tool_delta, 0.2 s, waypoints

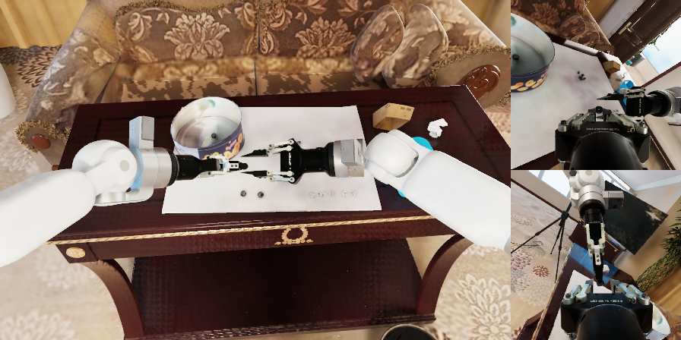R -21 632 565, -95 26 16, -1 -55 83, 32. L -28 634 562, 75 49 45, 65 -64 -41, 14. Camera 765, 0 75 66, 100 0 0

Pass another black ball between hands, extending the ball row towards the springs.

R497499498500500500499 L501500500500500500486
